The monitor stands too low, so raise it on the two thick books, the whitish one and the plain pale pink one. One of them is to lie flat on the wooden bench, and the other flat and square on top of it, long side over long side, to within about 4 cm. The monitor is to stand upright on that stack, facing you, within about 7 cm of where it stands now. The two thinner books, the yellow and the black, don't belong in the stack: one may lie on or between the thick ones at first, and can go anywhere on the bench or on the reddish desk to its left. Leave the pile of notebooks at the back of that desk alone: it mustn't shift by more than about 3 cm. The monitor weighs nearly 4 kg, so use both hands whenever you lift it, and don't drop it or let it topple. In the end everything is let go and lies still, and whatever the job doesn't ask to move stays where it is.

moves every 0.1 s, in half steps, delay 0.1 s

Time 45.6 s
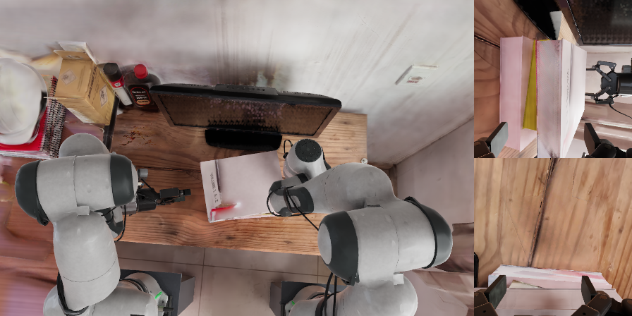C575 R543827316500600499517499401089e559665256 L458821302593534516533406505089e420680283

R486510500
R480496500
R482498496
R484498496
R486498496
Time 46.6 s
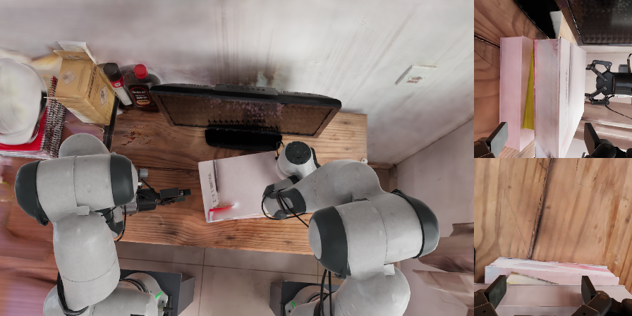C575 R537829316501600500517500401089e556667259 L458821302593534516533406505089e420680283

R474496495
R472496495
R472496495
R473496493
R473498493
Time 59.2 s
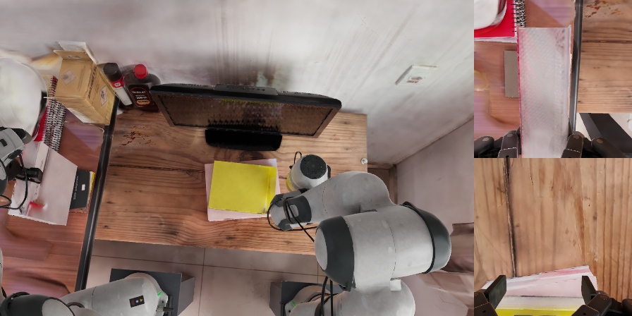C575 R545828307499600500491500400089e557663254 L350764302502600497600498494044e413651211

L492484515
L495490509
L500496504
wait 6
R494508501 L500512500
R490514501 L500522500
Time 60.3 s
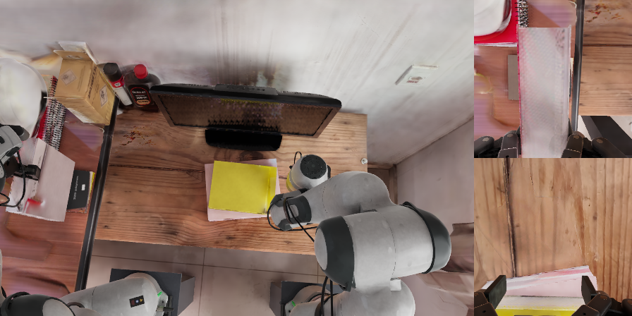C575 R545828307499600500491500400089e557663254 L349762304501600499600499493044e413651212

R486520502 L500532500
R487520505 L500532500
R489518505500500498500 L498524500
R488518503 L500518500
R486518502 L500512500
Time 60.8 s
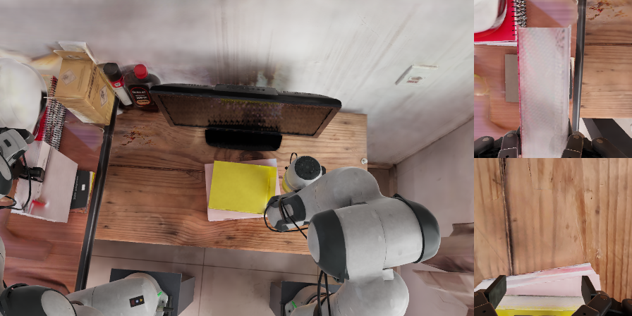C575 R542832307499600500491500400089e555666258 L349768304501600499600499493044e412651215

R487518505 L500512500
R491518505 L500510500
R489516505 L500508500
R492514503 L500506500
R492512503 L500506500
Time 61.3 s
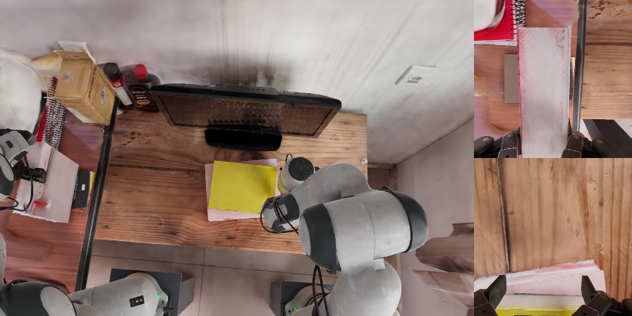C575 R539836307499600500491500400089e552669261 L349770304501600499600499493044e411651216

R492512503 L502508500
R492514503 L502508500
R496510502 L502506500502500500536
R500504502 L502506500502500500536
L502506500502500500536
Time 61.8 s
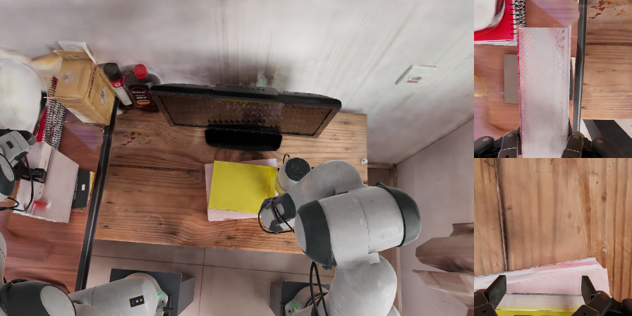C575 R537838307500600500491500400089e550670263 L349770304500600500600500493049e411651216

L507514493496500498527
L507518493496500498517
L505518494498500500508
L502512496
L500506496
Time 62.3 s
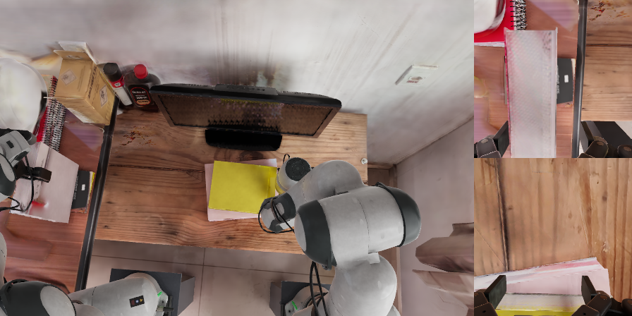C575 R537838307500600500491500400089e550670263 L349771304500600500600500493080e411651216

hold
hold
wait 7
R488502501 L498482500500500500509
R476502501 L494464501500500500509
R476500501 L490438501498500500506
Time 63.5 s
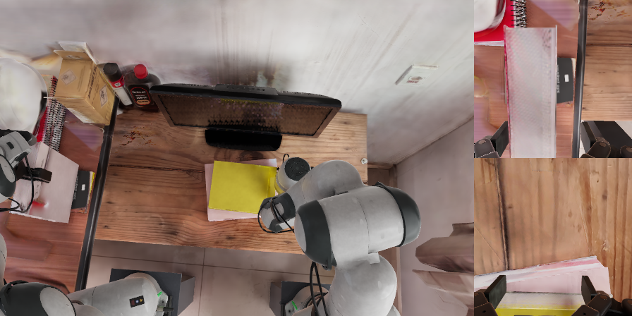C575 R536838308499600500491500400089e550670263 L349769304500600500600500493086e411651215

R484500502 L492430499
R492500501 L494436499
R488498503 L526458503498502498500
R486498502 L554474504496502498500
R484498502 L574476508494502497500
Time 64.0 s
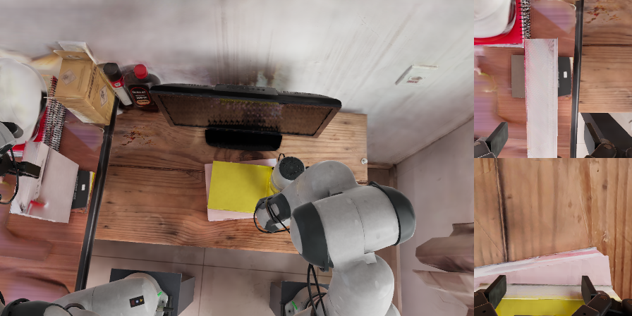C575 R533838308500600500491500400089e548671263 L351755304501600499600499492089e413651209

R488498501 L544482505
R488498501500498498500 L539492510496502500500
R486496502 L552500520496502498500
R484496502 L573498528494502497500
R488498501 L544498517
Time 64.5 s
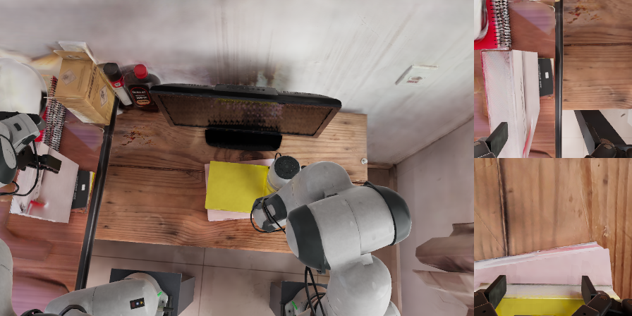C575 R530837308501600500492500400089e546670263 L366752307502600495600498490089e415651207

R492498501 L537510514497502494500
R488498503 L551524516496502485500
R484496502 L568534524494502483500
R486498502 L540520517495500491500
R488498501 L533522512495500487500
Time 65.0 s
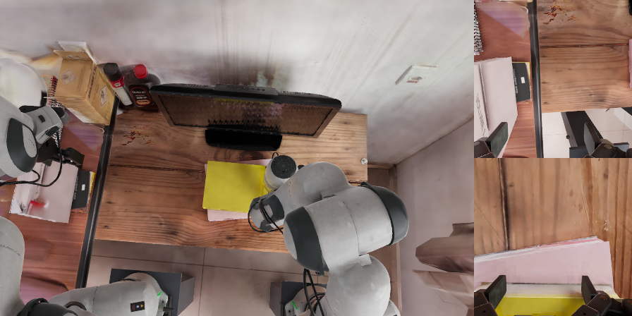C575 R528837308501600500492500400089e545670262 L379757311510599490599489489089e414651212

R488498503 L545532507496500481500
R484498502 L559550513495500477500
R486498502 L537534512498500486500
R488500501502498500500 L531530508498500486500
R486500502 L540536505498500482500
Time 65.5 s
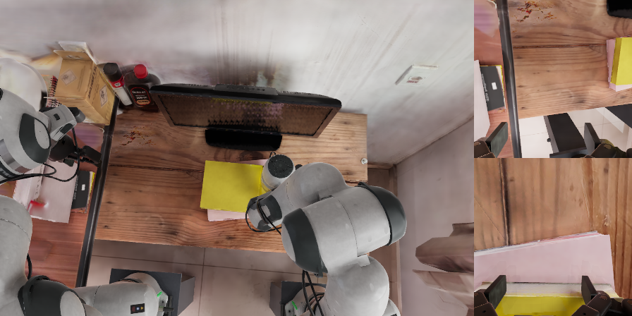C575 R526836309501600500492500400089e544670262 L390765313524596486596475491089e413651220

R484500502 L556554506495500477500
R488500501 L535538510498500486500
R490502501 L531532508500498486500
R488502503 L540536505500498482500
R484502502 L552556502497498477500
